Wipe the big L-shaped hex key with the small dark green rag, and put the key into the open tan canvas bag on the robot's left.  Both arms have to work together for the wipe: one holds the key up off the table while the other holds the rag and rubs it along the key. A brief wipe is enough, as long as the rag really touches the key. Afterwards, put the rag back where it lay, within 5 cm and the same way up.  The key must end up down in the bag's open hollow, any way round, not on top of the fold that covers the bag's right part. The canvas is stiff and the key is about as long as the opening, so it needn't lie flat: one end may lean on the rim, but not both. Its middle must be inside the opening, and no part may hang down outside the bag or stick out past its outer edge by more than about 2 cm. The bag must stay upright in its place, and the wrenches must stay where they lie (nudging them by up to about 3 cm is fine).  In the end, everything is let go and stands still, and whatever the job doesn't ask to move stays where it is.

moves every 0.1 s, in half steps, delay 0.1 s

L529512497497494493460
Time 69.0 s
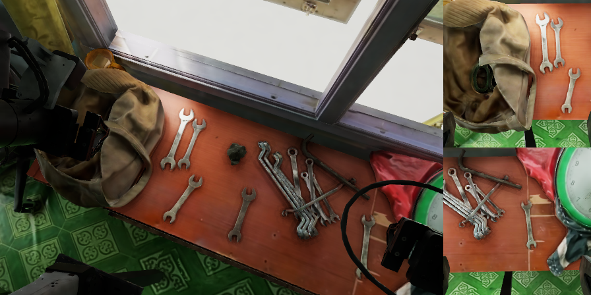C569 R573618256518589543593499463098 L443618303516589543594500465098

L556522495494486485460
L570526491492482480460
L574522490493474477469
L577522488492472475481
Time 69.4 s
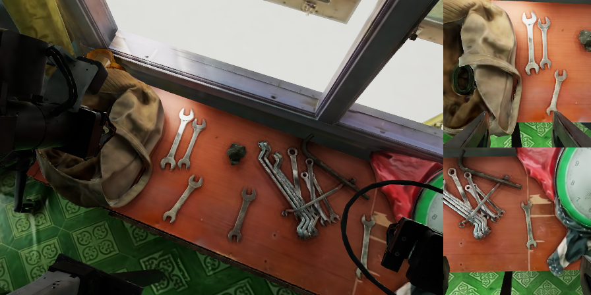C569 R573618256518589543593499463098 L453624303521590539595491469032

L578522486491470473495
L551512488494474481500
L551510488494472481500
L561512491496472478500
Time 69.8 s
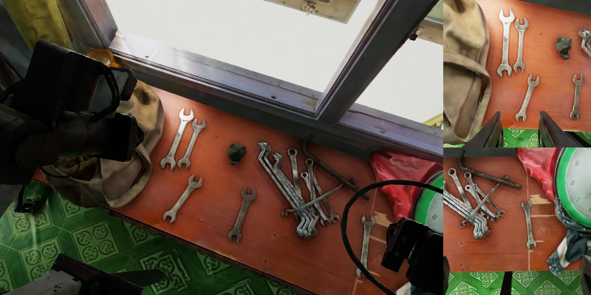C569 R573618256518589543593499463098 L464628301526589537596481479028

L575520487494472474500
L549514489494476481500
L549516489493476481500
L560516493492474480500
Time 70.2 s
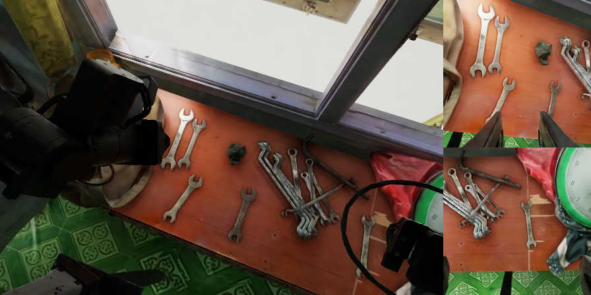C569 R573618256518589543593499463098 L475632300531587537595470490028

L575524489490474476500
L553522492491478482500
L553528492489476483500
L562526494491476482500
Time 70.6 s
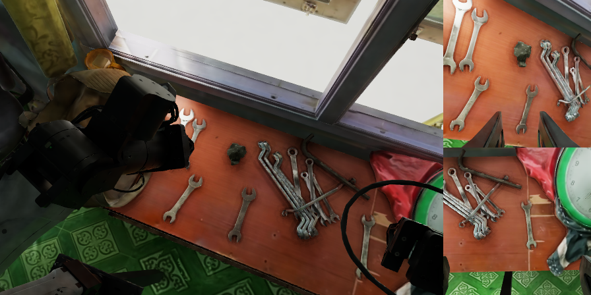C569 R573618256518589543593499463098 L486635299537585538592460499028

L576532491487474479500
L551528493488478486500
L551526493488476486500
L562524494491476482500
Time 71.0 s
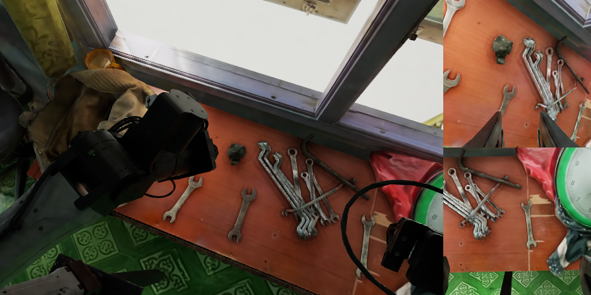C569 R573618256518589543593499463098 L496639298542583537587452510028

L577532493489476478500
L551530493488480487500
L548530491488478486500
L562526493491476482500
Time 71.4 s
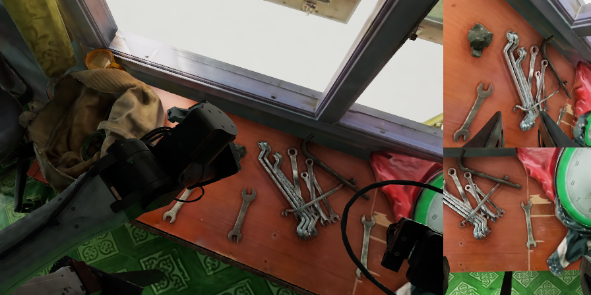C569 R573618256518589543593499463098 L507644297546580538581444519028

L576534491489474478500
L551532493488480487500
L549532493488478487500
L561526495491478482500
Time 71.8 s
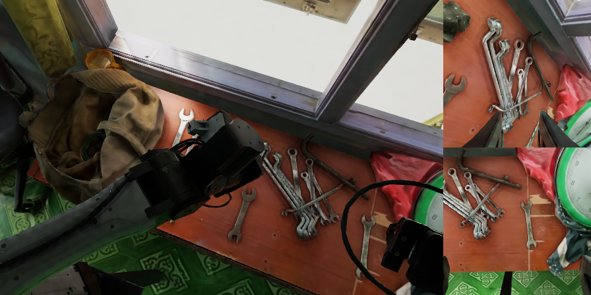C569 R573618256518589543593499463098 L518648296551577539572438529028

L576534491490476480500
L550532491488480487500
L550532495490480487500
L562528499493478481500
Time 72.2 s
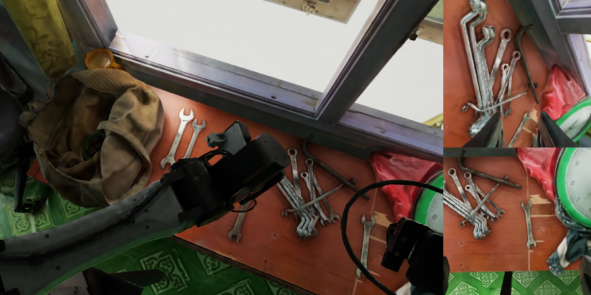C569 R573618256518589543593499463098 L528652295554574541563432538028

L574540496490476480500
L554536495490482487500
L555528502490480487500
L566522508491480484500
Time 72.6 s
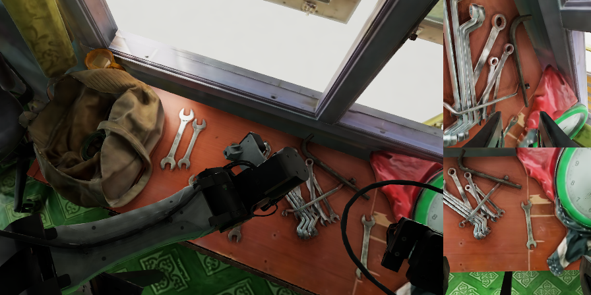C569 R573618256518589543593499463098 L537660294556572542554430547028

L581528508491480484500
L561514506495486487500
L558512509496490495500
L564510515496494501500
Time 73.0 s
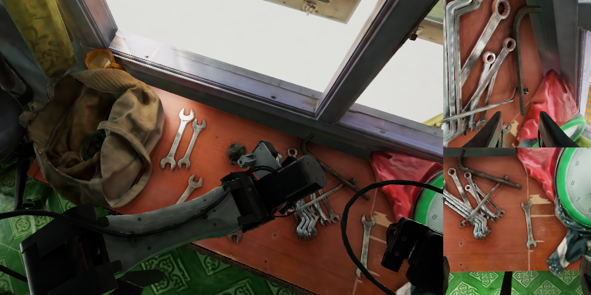C569 R573618256518589543593499463098 L546668295555572542548431554028

L571520515496496506500
L560528510497498508500
L551522508498498505500
L545510510500498504500
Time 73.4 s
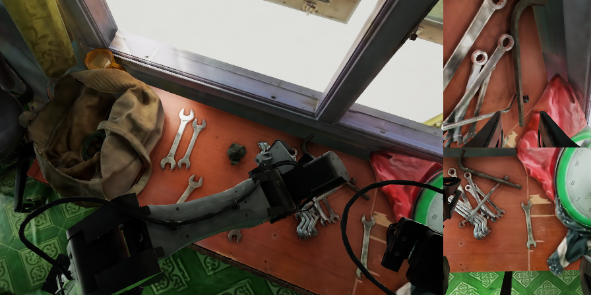C569 R573618256518589543593499463098 L555674297550577540552437557028

L538504509
L533502508501500502500
L527504504
L527504504
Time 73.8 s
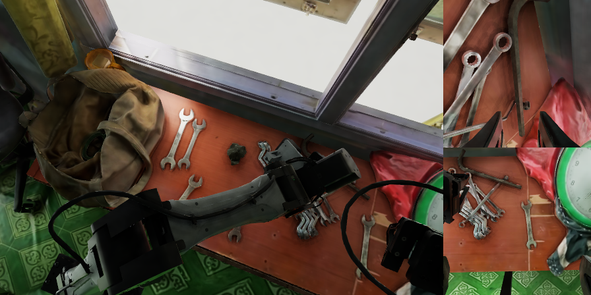C569 R573618256518589543593499463098 L558676299547579539553439558028

L527504502500500500500
L527504502
L525502503501500502500
L520498501
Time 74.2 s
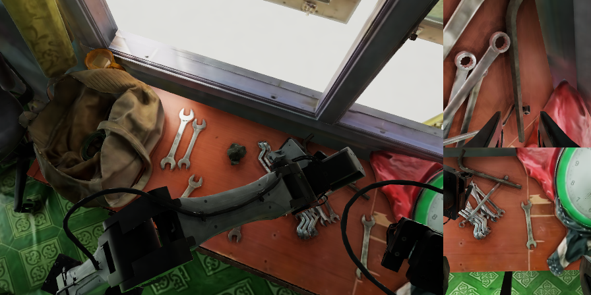C569 R573618256518589543593499463098 L560678299546580539554440559028

L517494500
L516492498
L514492499
L514494499
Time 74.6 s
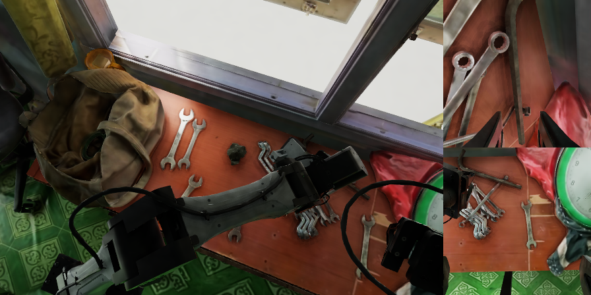C569 R573618256518589543593499463098 L560678300546580539555441559028

L514494497
L514494497
L514494497
L514494499
L514494499
L510496498
L508496499
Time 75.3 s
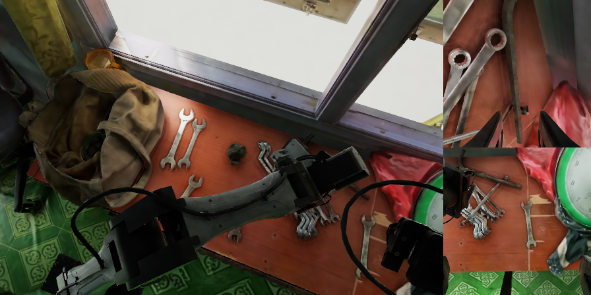C569 R573618256518589543593499463098 L561678300546580539555440559028

L508496499
L508496499
L508496499
L508496499
L506498498
hold
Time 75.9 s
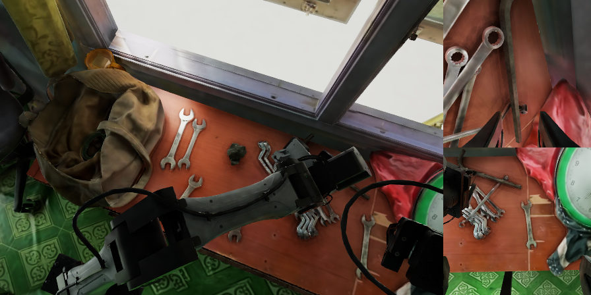C569 R573618256518589543593499463098 L562678299546580539554440558028

hold
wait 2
L508520510496502506500
L515542520494504511500
L518556523493504516500
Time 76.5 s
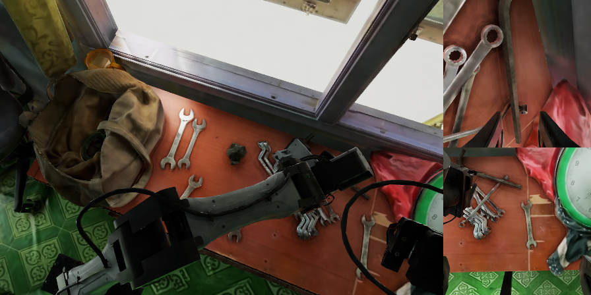C569 R573618256518589543593499463098 L564680300544581538556442559028

L513556521491506516500
L512540519494506511500
L511524522494506507500
L506518521495504504500
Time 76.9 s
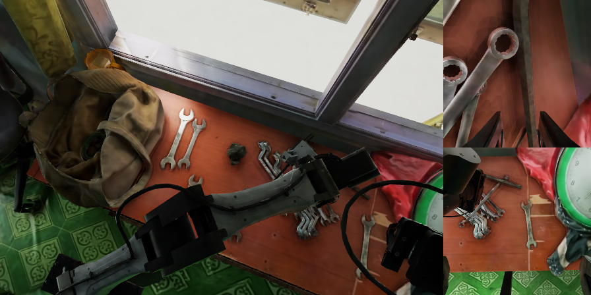C569 R573618256518589543593499463098 L566689301536586535562450560028

L504518520495504504500
L500520517493504505500
L499516513495504504500
L501514513494504502500
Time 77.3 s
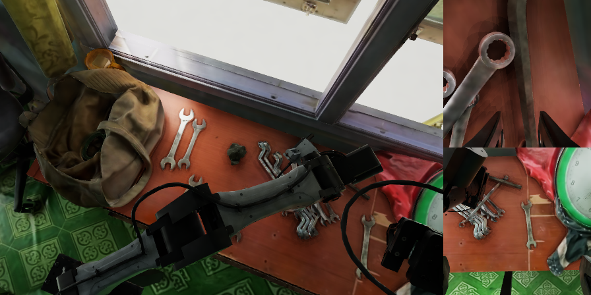C569 R573618256518589543593499463098 L567692302534588534564452561028

L501514513495504504500
L501518514493502505500
L499516513494502502500
L496512512
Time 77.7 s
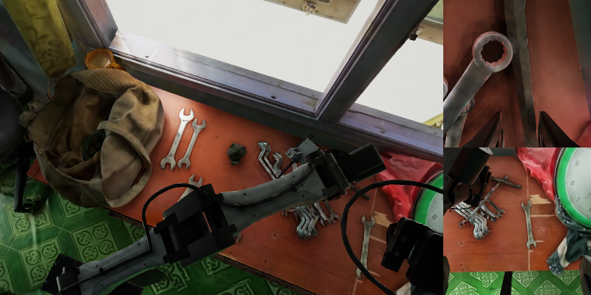C569 R573618256518589543593499463098 L568693303532589533565454561028

L491514510
L491514510
L491514510
L491514510
L491514510
L491514510
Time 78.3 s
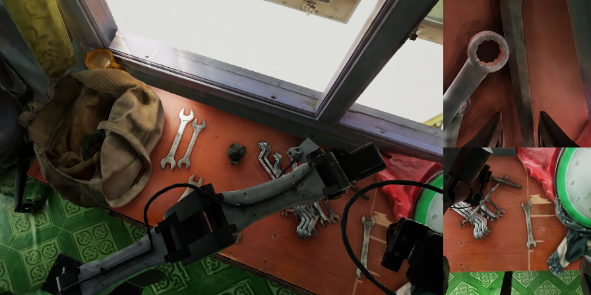C569 R573618256518589543593499463098 L568693303533589532565454561028

L493512509
L491514510
R500500500500500500467 L493512509497502503472
R500500500500500500468 L492514507497502503472
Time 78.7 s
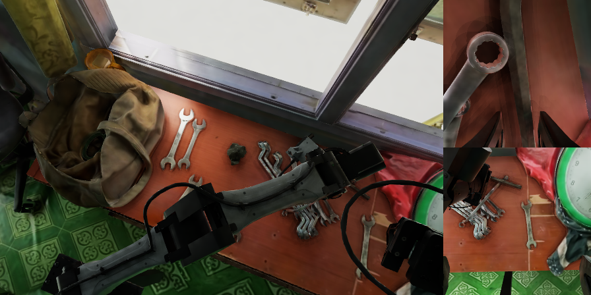C569 R573618256518589543593499463080 L569692304533589532564454561010

R500500500500500500485 L491514506497502503490
L488518503498502505491
L489518504498502505491
L489518504498502505491
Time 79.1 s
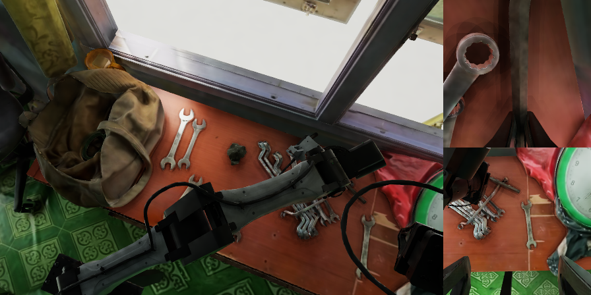C569 R573618256518589543593499463066 L569692304534589532564454561009

L489516504
L489516504
L489516504
L489516504
L489494504500502500491
L489474504504500494491
L487444505508500488491
L484414504510500483491
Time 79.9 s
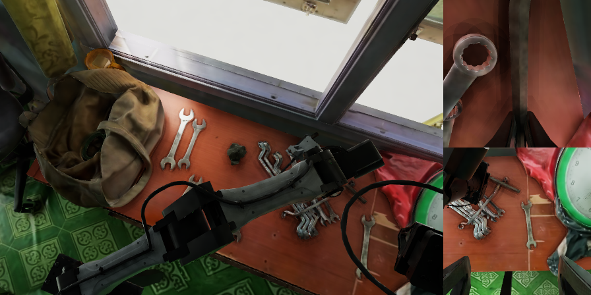C569 R573618256518589543593499463066 L569692304536588532564452560009

L487400505511500480491
L474382510510502481491
L459366516508506482491
L454358520508508482491
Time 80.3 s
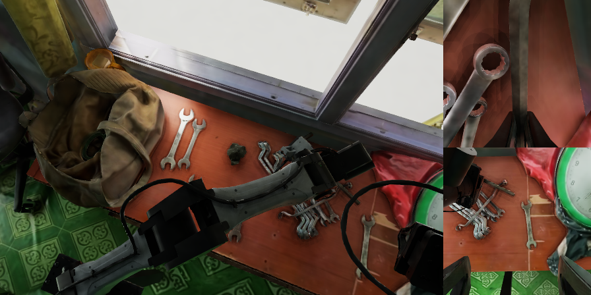C569 R573618256518589543593499463066 L562689303536588532564452559009

R483514516500496500500 L447370523507510484491
R464530529502494499500 L438390518504514490491
R452538541504492500500 L429410511501516493491
R445536539506496500500 L424420509499518496491
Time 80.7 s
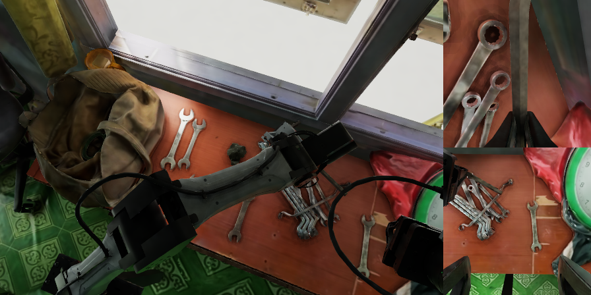C569 R568624260515589543595500468066 L551680307537588530566452557009

R445532539506496500500 L423422507499518498491
R445534539506498498500 L428420507501518497491
R463522526 L454424503503516492491
R465524525506502498500 L452426504501516493491
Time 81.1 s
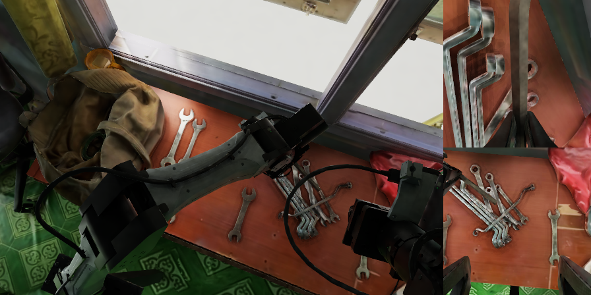C569 R559631267512589544597500474066 L537677310533591525572459555009

R460526533508500499500 L442430502500516496491
R447534541506496500500 L426430504499516498491
R464524528 L448430506503514492491
R464526529504500499500 L450430505505516491491
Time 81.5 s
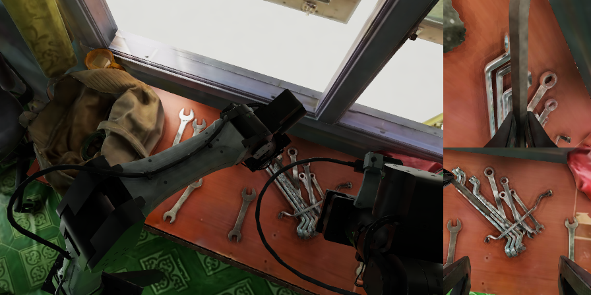C569 R551636273511587548598500478066 L526675312530593519577465553009

R459536538504498499500 L442434502502518495491
R447546545502496499500 L428436503499518498491
R465536531 L448438506504514494491
R465534531502500499500 L450438505506514493491
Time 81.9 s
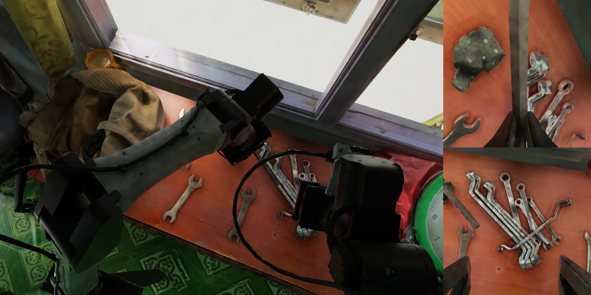C569 R544643279509587549598500482066 L515672314527595514581470550009

R460536540504498499500 L442440500503516497491
R447546545502494499500 L429440500501518497491
R463538530 L448442506506514493491
R463536530500498500500 L448442506507514495491
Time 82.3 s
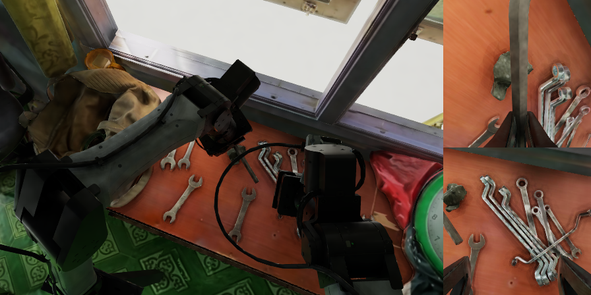C569 R536649285507586550599500486066 L504670316524597510585474547009

R457536539504498499500 L442444500503516497491
R447546545504496499500 L428442503502518499491
R463540530 L450442509507514495491
R464540529500498500500 L453438512510516494491
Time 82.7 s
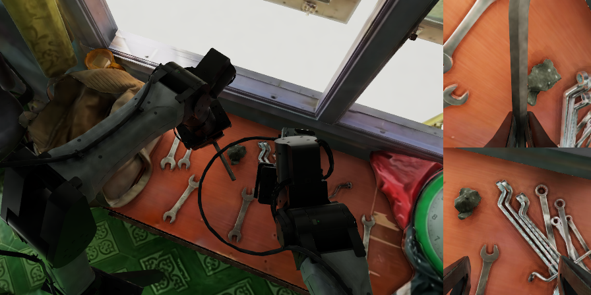C569 R529655292505586552599500490066 L492669316518598503588482544009

R459540538504496499500 L451436511509516494491
R448552542504494499500 L439430514509516494491
R461544526 L458432519514512492491
R465546525499496498500 L468432517516514491491
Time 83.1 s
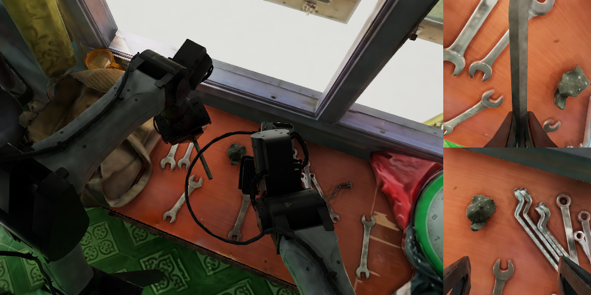C569 R522662298503585553600500494066 L482668317515599498591487540009

R465542531504496499500 L470434512514514492491
R461550533502494499500 L468436513512512493491
R464548523499494498500 L470438516514508492491
R477530513 L487442512516508491491
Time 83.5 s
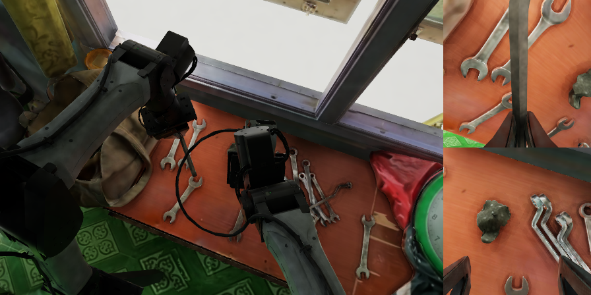C569 R517669303501584554600501497066 L476666318513599495593489535009

R481524512 L499448507516506491491
R484522513504498499500 L504448505516504491491
R482526514 L504448505516502491491
R484526509499496498500 L504448505516500491491
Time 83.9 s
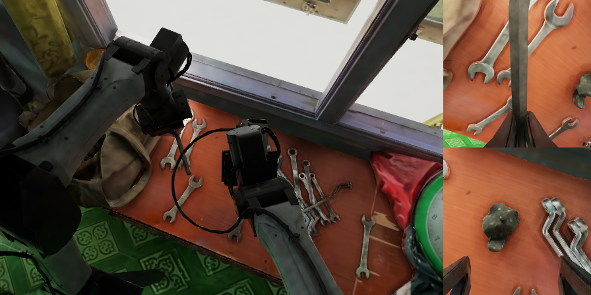C569 R514672305500583555600501499066 L475665318513599495594489533009

R486522508 L504448505514500492491
R487520510 L504448505516500491491
R485518510502496499500 L505448507516500491491
R484518509 L507448506516500491491
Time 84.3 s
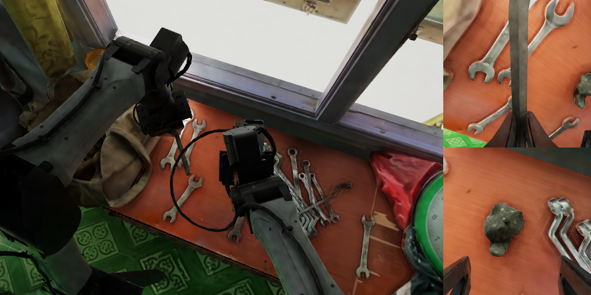C569 R513675306500583555600500500066 L475665318513599495594489533009

R485516506 L505448507516500491491
R488514503 L505448507516500491491
R490510502 L507448506516500491491
R492506501 L507448506516500491491
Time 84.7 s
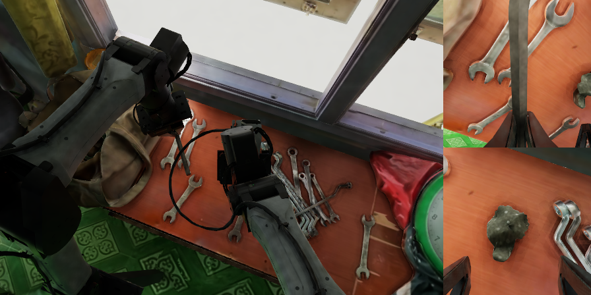C569 R512676307499583555600501500066 L475665318513599495594489533009

R492506501 L505448507516500491491
R492506501 L505448507516500491491
R492506501 L507448506516500491491
R492506501 L507448506516500491491
R492506501 L505448507516500491491
R494506500 L505448507516500491491
R498504501 L505448507516500491491
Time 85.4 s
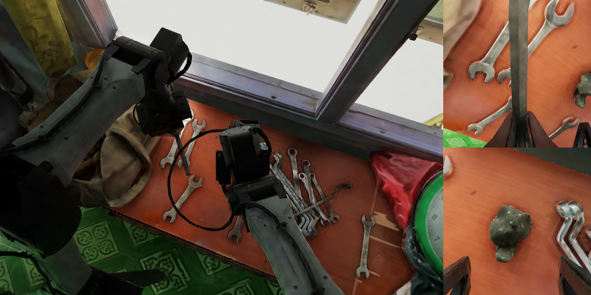C569 R511677307499583555600501501066 L475665318513599495594489533009

L505448507516500491491
L505448507516500491491
L507454506514500492491
L504468505509500494491
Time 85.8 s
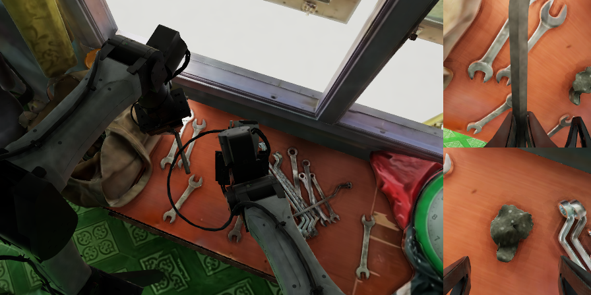C569 R511677307499583555600501501066 L475660319516599500594485532009

L503488501
hold
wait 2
R498524516
R496544527
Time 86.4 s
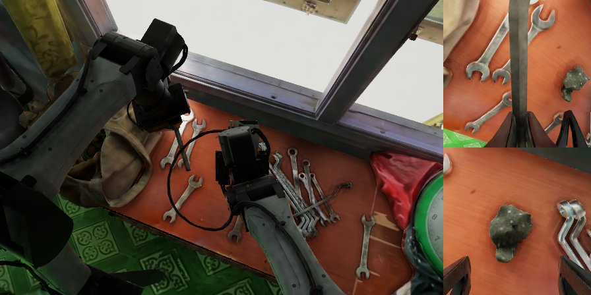C569 R511678308499583556600501501066 L475659319516599502593484532009

R497548525
R501538523
R500520528
R499516530
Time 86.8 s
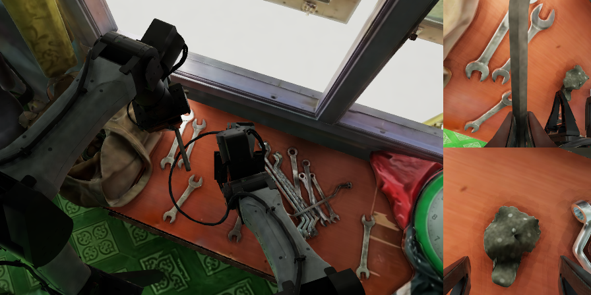C569 R510688310500584554600500501066 L476659319517599502593483532009

R500510528
R500502528
R499494530507498501500
R499492530507498501500
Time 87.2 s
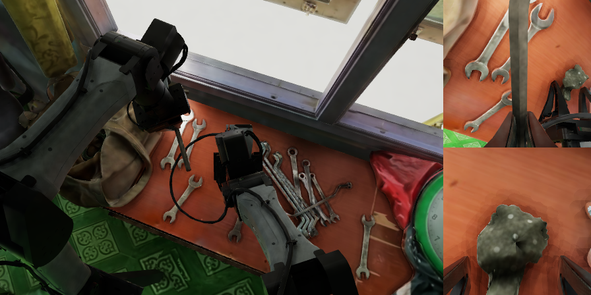C569 R510693311500585553600499501066 L476659319517599502593483532009

R499492530507498501500
R499492530507500501500
R499492530505500502500
R502492525
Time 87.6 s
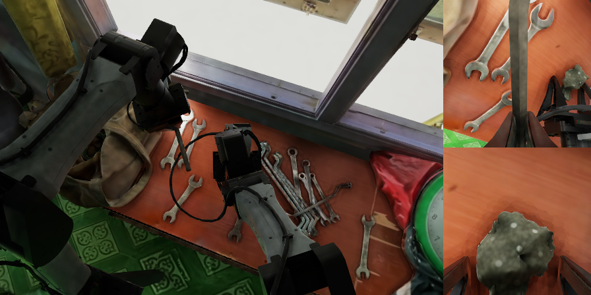C569 R510694313500584554600499502066 L476659319517599502593483532009

R502492521
R503492518
R504492516
R504492516
R504492516
R504492516
R504492516
R504492516
R504492516
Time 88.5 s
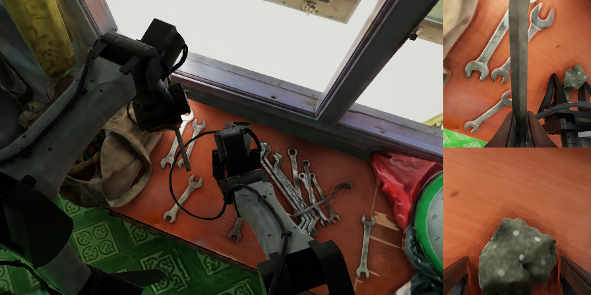C569 R509694314500584554600499502066 L476659319517599502593483532009

R503492514
R504492511
R503492507
R502492506
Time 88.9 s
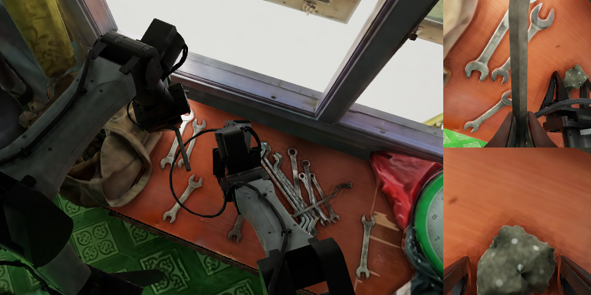C569 R510694315500584555600499502066 L476659319517599502593483532009

R502492506
R502492506
R502492506
R500492506
R500492504
R499494503
hold
